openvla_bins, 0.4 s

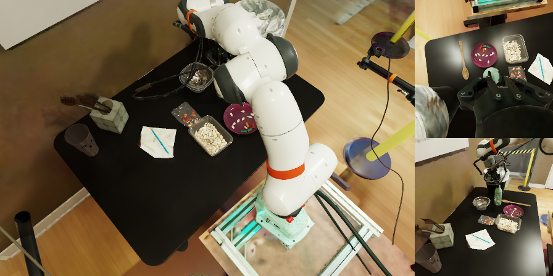R 71 -313 1165, 24 75 61, -87 45 -21, 27. Camera 1152, 0 -46 -89

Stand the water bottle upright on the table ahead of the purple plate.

131 132 147 127 129 129 35
